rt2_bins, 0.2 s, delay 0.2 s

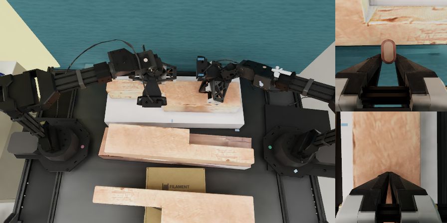R 194 -87 154, 3 50 -87, 100 -2 3, 0. L 204 90 211, 23 5 -97, -2 100 4, 18. Camera -182 29 915, 35 1 -94, 2 -100 0

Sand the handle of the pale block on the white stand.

0 128 128 128 129 127 128 255 130 125 131 128 136 129 255
